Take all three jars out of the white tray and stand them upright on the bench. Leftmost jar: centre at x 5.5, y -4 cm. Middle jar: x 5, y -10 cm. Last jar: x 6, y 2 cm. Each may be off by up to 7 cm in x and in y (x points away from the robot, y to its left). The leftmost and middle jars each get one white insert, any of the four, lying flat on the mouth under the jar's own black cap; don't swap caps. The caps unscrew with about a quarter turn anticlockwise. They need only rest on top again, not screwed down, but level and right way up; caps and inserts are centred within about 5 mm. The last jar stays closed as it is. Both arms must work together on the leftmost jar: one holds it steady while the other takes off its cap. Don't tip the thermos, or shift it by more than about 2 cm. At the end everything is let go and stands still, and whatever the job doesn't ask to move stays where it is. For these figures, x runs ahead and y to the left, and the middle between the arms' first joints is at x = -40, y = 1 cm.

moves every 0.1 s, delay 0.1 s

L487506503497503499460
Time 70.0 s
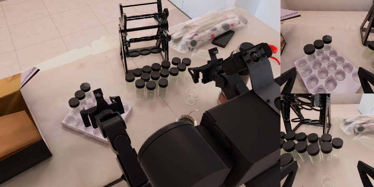C549 R563679445457537582589502546099e626688347 L461677392458537583589498546099e504688284

R502499501 L474511506494507498460
R502499501 L463512505492506501472
R502499501 L458508506493506501493
L464511509493508498500
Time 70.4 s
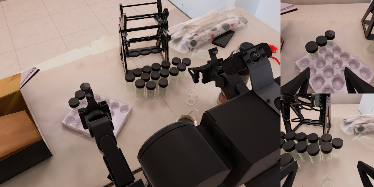C549 R563679445457537582589502546099e626688347 L452682393468545583593498537057e494685284

L462512506493506500500
L462512508493506500500
L468514511492507499500
L469513512492506499500
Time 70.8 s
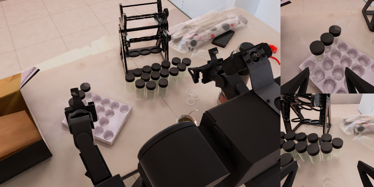C549 R563679445457537582589502546099e626688347 L440688396477554581596500527057e481681286

L481506509496504499500
L489507510
L494509512
L493507514
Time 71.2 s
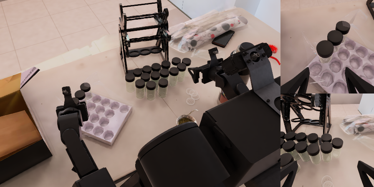C549 R563679445457537582589502546099e626688347 L435692399481558579597499524057e474678289

L494504513
L496502512
L497502510
L497502510
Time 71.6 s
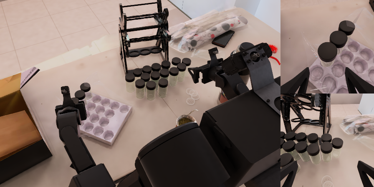C549 R563679445457537582589502546099e626688347 L432695401480558579597499525057e472677292

L498501510
L498501511
L499499510
L501498508
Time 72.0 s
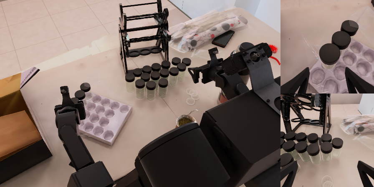C549 R563679445457537582589502546099e626688347 L431696403480558579597500525057e472676294

L502497506
L503497506
L503497506
L502497505
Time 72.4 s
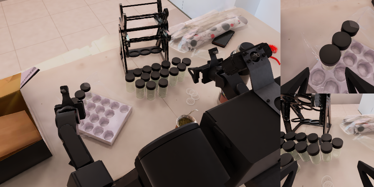C549 R563679445457537582589502546099e626688347 L431696404480558579597500524057e471676295

L502498504
L501499502
hold
hold
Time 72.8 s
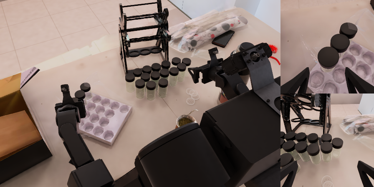C549 R563679445457537582589502546099e626688347 L431696405481558579597500524057e471676296

hold
L500504504
L499507508
L500510511
L499510511
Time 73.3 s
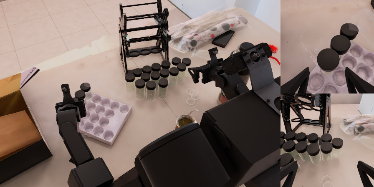C549 R563679445457537582589502546099e626688347 L431697407481557580597500524057e471676298

L499510510
L498509508
L499507506
L499504503
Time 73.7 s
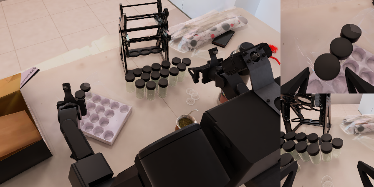C549 R563679445457537582589502546099e626688347 L430700411481557580597500524057e470675301

L499504503
L499504505
L499505507
L500504506
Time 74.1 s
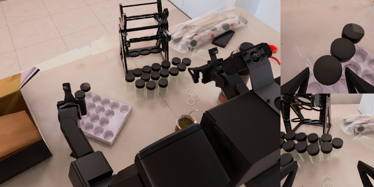C549 R563679445457537582589502546099e626688347 L430702413481557580597500524057e470675303

L500503502
hold
hold
hold
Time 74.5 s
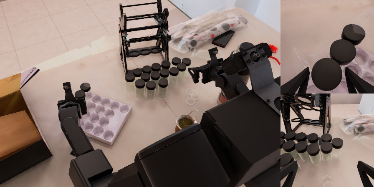C549 R563679445457537582589502546099e626688347 L430702413481557580597499524057e470675304

L500501500499500500460
L500501500499500500460
L500500500500500500460
L500500500500500500460
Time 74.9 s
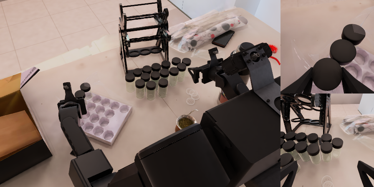C549 R563679445457537582589502546099e626688347 L430702413481558579597500524044e470675304

L500500500500500500460
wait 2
L499484501502500502490
L498468502504501503490
L498463502505501503490
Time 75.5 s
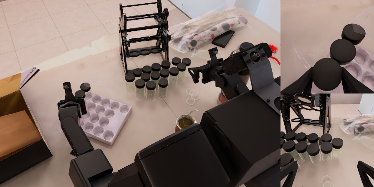C549 R563679445457537582589502546099e626688347 L430700413481558579597501523044e470675304

L496465501504500503490
L495469500503499502490
L495467500503500502490
L497462488503500502490
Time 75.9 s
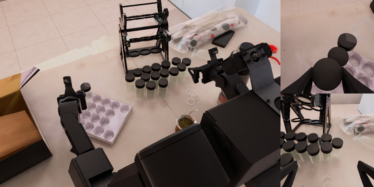C549 R563679445457537582589502546099e626688347 L432693414481558580597501523044e470675303

L499459476503499501490
L501455464502499502490
L507462456
L511460458
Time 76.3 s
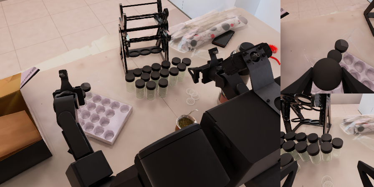C549 R563679445457537582589502546099e626688347 L434679404482558579597499523044e470675298

L512455461501500502490
L512467461
L512481460502499503490
L514497460
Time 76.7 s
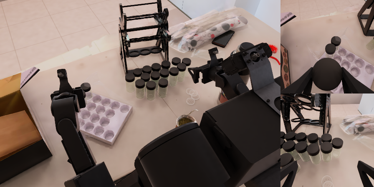C549 R563679445457537582589502546099e626688347 L439668392481557580597499524044e473677288

L514507463
L512511466
L512518466
L511524470
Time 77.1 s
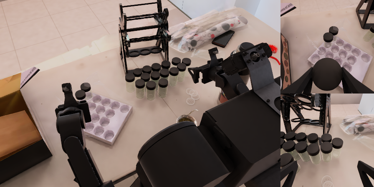C549 R563679445457537582589502546099e626688347 L445673380481557580597499524044e479678276

L509527475
L508530477
L507536481
L505538485
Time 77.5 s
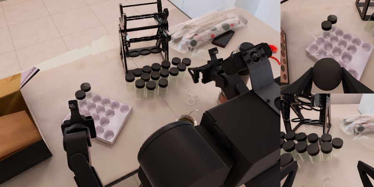C549 R563679445457537582589502546099e626688347 L448683374480556581597501523044e486679266

L503536488498499498490
L503526490
L502522492
L502519495
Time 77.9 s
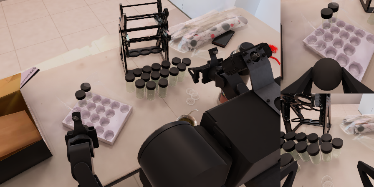C549 R563679445457537582589502546099e626688347 L448692372480556580597500524044e489679263

L503520494
L504518494
L503515494
L503513495
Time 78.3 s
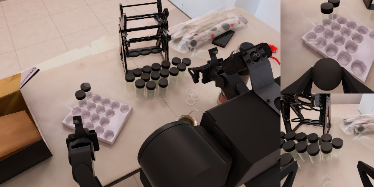C549 R563679445457537582589502546099e626688347 L448697371480556580597500524044e490679263

L503513495
L503513494
L503513494
L503511494
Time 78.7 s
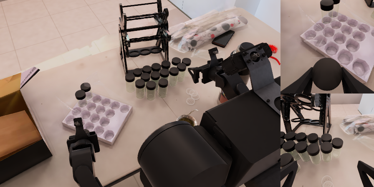C549 R563679445457537582589502546099e626688347 L448700371480556580597500524044e490679263

L504508494
L504505494
L503504495
L503504495
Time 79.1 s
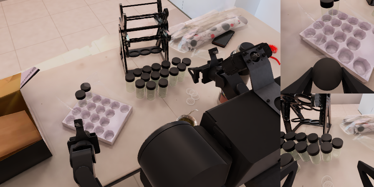C549 R563679445457537582589502546099e626688347 L448702371480557580597500524044e491679262

L503503495
L503503496
L501501498
hold
hold
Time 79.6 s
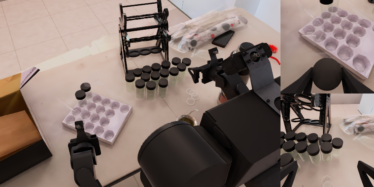C549 R563679445457537582589502546099e626688347 L449703370481558579597500524044e491679262

L500499500500500500515
L500499500500500500515
L500499500500500500514
hold
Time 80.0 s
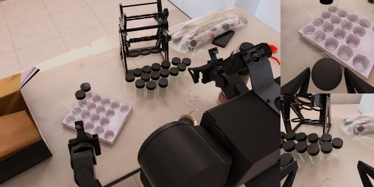C549 R563679445457537582589502546099e626688347 L449703370481558579597500524058e491679262

hold
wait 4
L501492498
L501484496
L498470502
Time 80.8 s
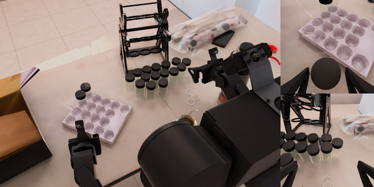C549 R563679445457537582589502546099e626688347 L450700370481558579597499524058e491679262

L494464508
L489471524502500503500
L483477538503500504500
L484488544
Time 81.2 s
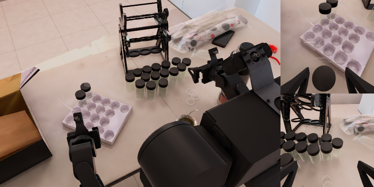C549 R563679445457537582589502546099e626688347 L448691376481558579597499524058e488680266

L489499528
L490503527
L490502532
L488498544
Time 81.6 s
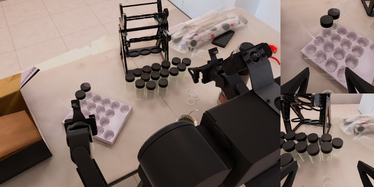C549 R563679445457537582589502546099e626688347 L445692386481559579597500524058e483681277

L490495532
L490501529
L490505532
L489503540
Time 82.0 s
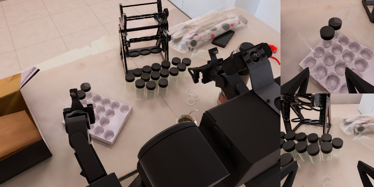C549 R563679445457537582589502546099e626688347 L441692397480559579597500524058e479680288

L491498532
L492505523
L494511519
L496510520
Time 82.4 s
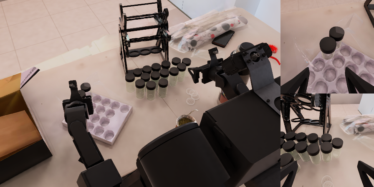C549 R563679445457537582589502546099e626688347 L439693407480558579597500524058e477679297

L496505519
L495503516
L496503514
L496502513
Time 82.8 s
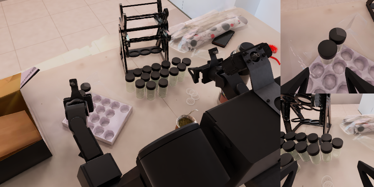C549 R563679445457537582589502546099e626688347 L438695411480558579597500524058e476679301

L497501512
L497501512
L497501512
L498500511
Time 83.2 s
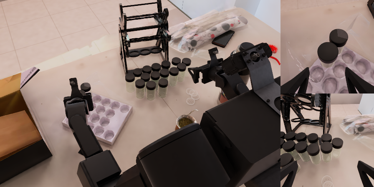C549 R563679445457537582589502546099e626688347 L437697414480558579597500524058e475678303

L498499508
L498497506
L498497505
L498497505
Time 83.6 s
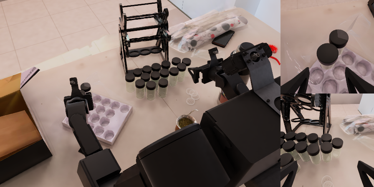C549 R563679445457537582589502546099e626688347 L437697414481558579597500524058e475678305

L498497505
L499497505
L500498503
hold
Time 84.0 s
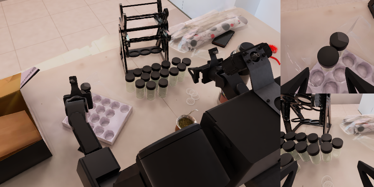C549 R563679445457537582589502546099e626688347 L437696416480558579597500524058e475677305

hold
hold
L499503504
L498506509
L499508512
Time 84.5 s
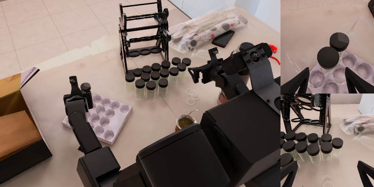C549 R563679445457537582589502546099e626688347 L436697417480558579597500524058e474677307

L499508512
L500506506
L499506505
L498506505
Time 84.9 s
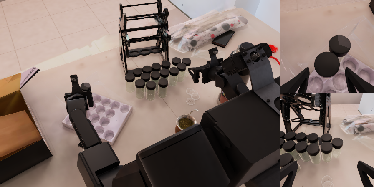C549 R563679445457537582589502546099e626688347 L436699420480558579597500524058e474676310

L499506507
L499505507
L499505507
L499505506
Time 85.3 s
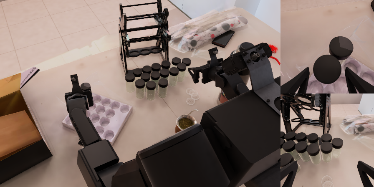C549 R563679445457537582589502546099e626688347 L435701423480558579597500524058e473675312

L499504505
L500503503
hold
hold
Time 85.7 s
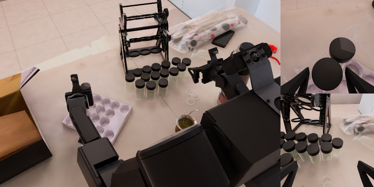C549 R563679445457537582589502546099e626688347 L435703424480558579597500524058e473675314

hold
hold
L500499500500501500460
L500499500500501500460
L499499500500500500460
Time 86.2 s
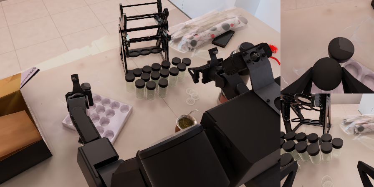C549 R563679445457537582589502546099e626688347 L435703424481558579597500523044e473675314

L498499499500499500460
L499499500500500500460
hold
hold
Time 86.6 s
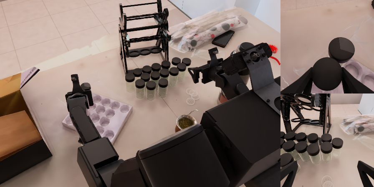C549 R563679445457537582589502546099e626688347 L435703424481558579597500523044e473675314

L497483500503500502490
L496466501505500503490
L497462502505500503490
L495467500504499502490
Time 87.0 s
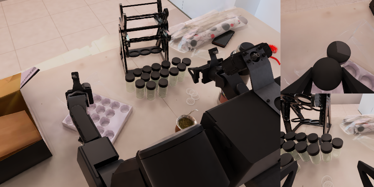C549 R563679445457537582589502546099e626688347 L436696425481556580597501523044e473675314

L495473498
L495471498
L499465486
L503462473502500501490
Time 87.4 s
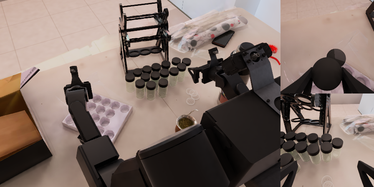C549 R563679445457537582589502546099e626688347 L437688424481557580597500523044e473675313

L513466470502502502490
L521481471500504502490
L528486477499506501490
L530482483500507501490
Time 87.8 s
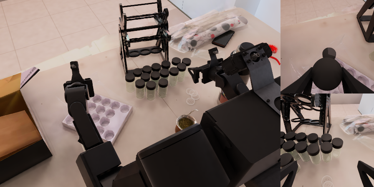C549 R563679445457537582589502546099e626688347 L444678416485557581598500518044e475677308

L532480487501507501490
L533483488501507501490
L538488490500508500490
L542492492499508499490
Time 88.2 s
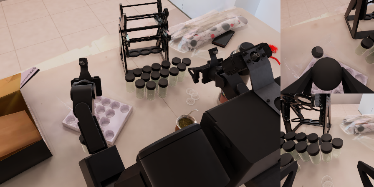C549 R563679445457537582589502546099e626688347 L454671412492558581600501509044e476678306

L544491494500508499490
L545493496501509499490
L544495496501510499490
L545497496500510499490
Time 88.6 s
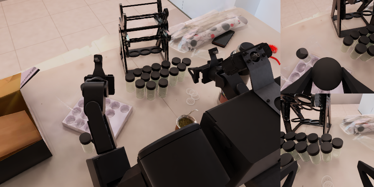C549 R563679445457537582589502546099e626688347 L469667412501558581600500498044e479680306

L531499496501507499490
L531501498501507499490
L535504498500507499490
L545504499500510499490
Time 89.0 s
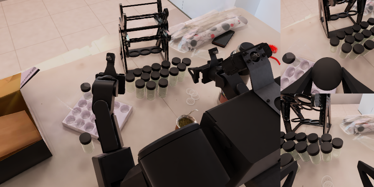C549 R563679445457537582589502546099e626688347 L480666413509558581599501489044e482681308

L534503497500507499490e504502497
L529505497500506499490e501501497
L533506498500508500490
L539508499499509500490
